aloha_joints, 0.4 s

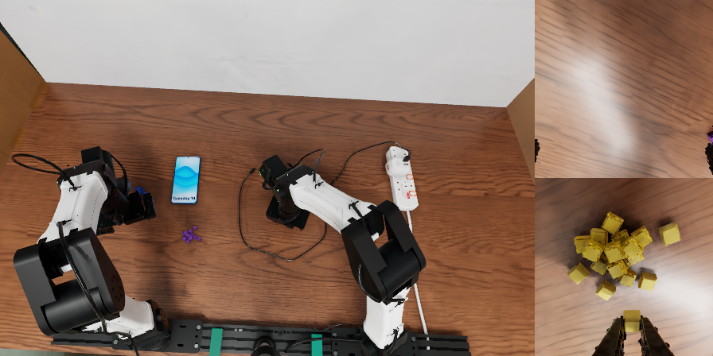R joints 36 113 77 -52 -1 55, 294 -38 35, 0 1 -100, -33 -94 -1, 7. L joints 23 93 62 -60 1 0, 250 355 87, -1 -1 -100, 39 -92 0, 94. Camera -13 16 884, 46 0 -89, 5 -100 2
[0.398, 1.621, 1.077, -1.041, 0.018, 0.004, 0.99, 0.624, 1.974, 1.336, -0.906, -0.010, 0.963, 0.07]

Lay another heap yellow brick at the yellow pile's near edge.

[0.398, 1.621, 1.077, -1.041, 0.018, 0.004, 1.00, 0.622, 2.032, 1.336, -0.877, -0.012, 0.961, 0.01]
